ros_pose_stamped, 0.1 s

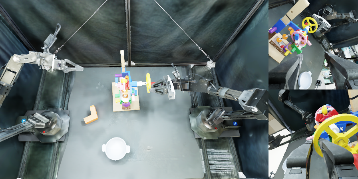R 121 -110 263, -5 100 0, 91 5 -42, 9. L 147 211 420, 10 -91 -41, -55 -40 74, 42. Camera -251 -6 1043, 43 -2 -90, -2 -100 2
right_pose: {position: {x: 0.1213, y: -0.1099, z: 0.2626}, orientation: {x: -0.586, y: -0.394, z: -0.365, w: 0.606}}
right_gripper: {position: 0.0086}
left_pose: {position: {x: 0.1467, y: 0.2109, z: 0.4204}, orientation: {x: 0.812, y: -0.215, z: 0.197, w: 0.505}}
left_gripper: {position: 0.0420}

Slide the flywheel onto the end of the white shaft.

right_pose: {position: {x: 0.1203, y: -0.1059, z: 0.2626}, orientation: {x: -0.587, y: -0.394, z: -0.364, w: 0.606}}
right_gripper: {position: 0.0000}
left_pose: {position: {x: 0.1466, y: 0.2111, z: 0.4202}, orientation: {x: 0.812, y: -0.215, z: 0.197, w: 0.505}}
left_gripper: {position: 0.0430}
